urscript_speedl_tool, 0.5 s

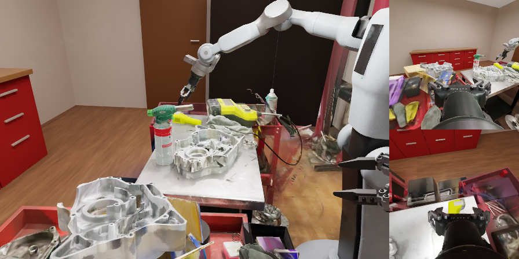R -68 429 1367, -44 88 16, 34 0 94, 101. L 252 268 413, -83 27 48, 50 -2 87, 102. Camera 531, 0 39 92, 100 0 0

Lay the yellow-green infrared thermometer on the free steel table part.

speedl(in_tool([0.009, -0.001, -0.038, 0.00, 0.00, 0.00]), a=5) # right
rq_move(1) # right
speedl(in_tool([0.000, 0.000, 0.000, 0.00, 0.00, 0.00]), a=5) # left
rq_move(0) # left
